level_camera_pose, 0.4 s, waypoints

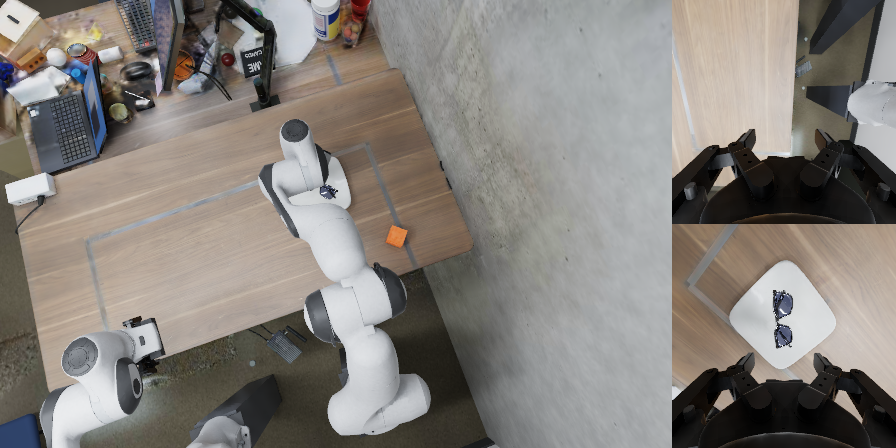R -101 1335 450, 0 100 0, -43 0 -90, 85. L -481 1175 -75, -1 100 1, 36 1 -93, 85. Camera 1477, 0 98 21, 100 0 0
R475834363500600500457500410085 L380794231499600501536501407085

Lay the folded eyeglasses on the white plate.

done
